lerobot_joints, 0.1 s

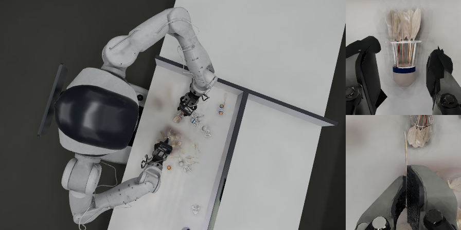R joints -88 -45 62 -118 -43 -39 34, 260 -26 128, 10 90 -43, 96 -20 -21, 0. L joints 16 -36 14 -89 73 -49 22, 303 146 76, -26 -70 -67, -94 34 0, 35. Camera 298 -16 1462, -3 9 -100, 96 27 0
{"right_j1.pos": -88.4, "right_j2.pos": -45.3, "right_j3.pos": 61.9, "right_j4.pos": -117.7, "right_j5.pos": -43.0, "right_j6.pos": -38.6, "right_j7.pos": 34.2, "right_grip.pos": 0, "left_j1.pos": 16.1, "left_j2.pos": -35.8, "left_j3.pos": 14.0, "left_j4.pos": -89.2, "left_j5.pos": 72.8, "left_j6.pos": -49.4, "left_j7.pos": 21.7, "left_grip.pos": 29}

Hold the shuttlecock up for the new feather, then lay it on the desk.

{"right_j1.pos": -89.9, "right_j2.pos": -44.5, "right_j3.pos": 63.1, "right_j4.pos": -118.1, "right_j5.pos": -47.9, "right_j6.pos": -40.7, "right_j7.pos": 30.6, "right_grip.pos": 0, "left_j1.pos": 16.0, "left_j2.pos": -35.8, "left_j3.pos": 14.2, "left_j4.pos": -89.2, "left_j5.pos": 72.8, "left_j6.pos": -49.3, "left_j7.pos": 21.7, "left_grip.pos": 30}
